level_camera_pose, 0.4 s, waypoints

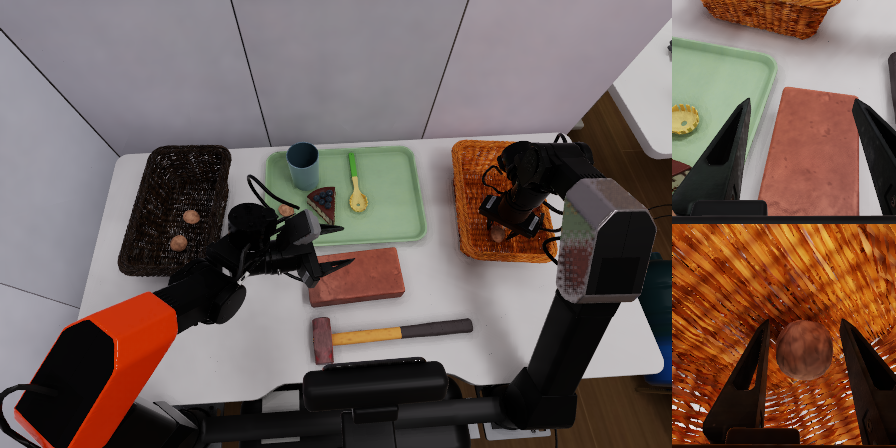R 362 733 320, 9 99 -7, 79 -11 -60, 40. L 8 597 234, 91 30 29, 30 1 -95, 59. Camera 766, 0 91 42, 100 0 0
R591683330509599493579489440040 L502649309591530529530501405059

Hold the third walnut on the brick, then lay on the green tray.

R590683330509599494579489440000 L502649309591530528530500405060
